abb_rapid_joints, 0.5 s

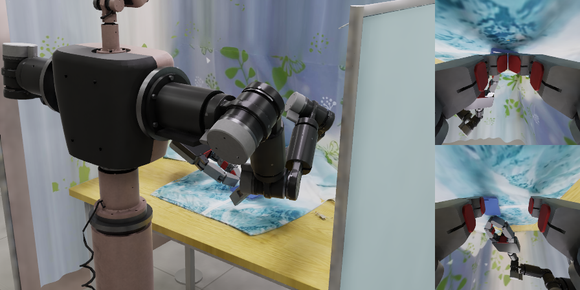R joints -62 101 -108 93 35 -97 -46, 456 -84 40, 11 67 -74, -98 19 2, 106. L joints 6 100 -126 5 -24 65 -94, 541 19 27, 15 -85 -50, 98 18 0, 3. Camera -843 -989 752, 74 59 -33, 62 -78 0
T_ROB_R: MoveAbsJ [-62.1,101.4,-107.8,93.4,34.7,-96.9,-46.4], vmax, fine, tool0;
T_ROB_R: g_MoveTo 105.9;
T_ROB_L: MoveAbsJ [6.3,99.7,-126.1,5.1,-24.1,64.7,-94.2], vmax, fine, tool0;
T_ROB_L: g_MoveTo 3.4;

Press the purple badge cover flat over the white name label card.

T_ROB_R: MoveAbsJ [-53.9,104.1,-113.2,88.7,30.6,-100.8,-38.8], vmax, fine, tool0;
T_ROB_L: MoveAbsJ [6.2,99.7,-122.9,5.3,-27.4,64.8,-93.9], vmax, fine, tool0;
T_ROB_L: g_MoveTo 2.8;
